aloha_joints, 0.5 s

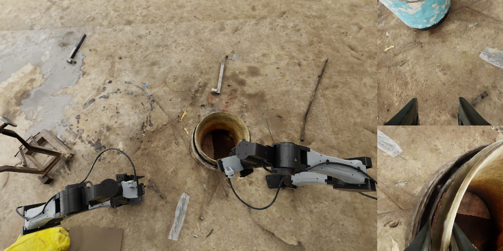R joints 73 81 95 -67 -5 -30, 88 -104 311, 10 60 -80, 96 16 24, 17. L joints -78 48 72 -72 -5 15, 54 243 288, 22 -63 -74, -97 -6 -23, 35. Camera 1 -3 1005, 35 4 -93, -10 -99 -8
[-1.368, 0.836, 1.252, -1.261, -0.083, 0.262, 0.36, 1.272, 1.415, 1.657, -1.169, -0.081, -0.516, 0.18]

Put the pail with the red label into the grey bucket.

[-1.368, 0.836, 1.252, -1.261, -0.083, 0.262, 0.36, 1.266, 1.435, 1.659, -1.194, -0.088, -0.513, 0.36]
